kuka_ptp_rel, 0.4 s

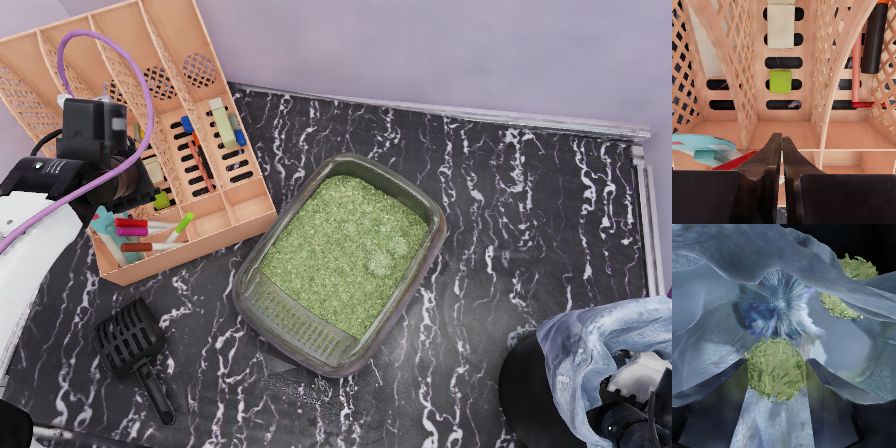R joints -17 73 41 -38 -5 -4, 224 -364 65, 35 -3 -94, -19 -98 -4, 48. L joints 3 113 94 -43 -15 -24, 460 360 121, 44 27 -85, 52 -86 0, 0. Camera 229 2 775, 33 5 -94, 15 -99 0

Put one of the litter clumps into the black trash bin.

R: PTP_REL {A1 -0.09, A2 -0.26, A3 -0.19, A4 0.30, A5 -0.06, A6 0.14}
R: GRIP(61.2)
